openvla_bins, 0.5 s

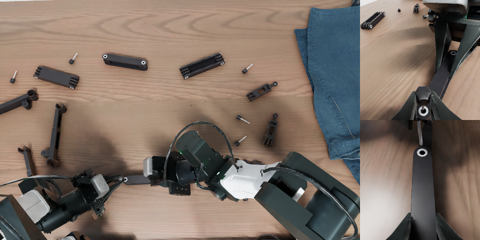R -65 149 881, -79 24 56, -4 -94 34, 19. L -150 146 839, 80 -40 45, 54 81 -24, 13. Camera 907, -2 -34 -94

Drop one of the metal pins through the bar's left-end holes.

128 128 128 128 128 128 17 127 125 133 119 137 130 24
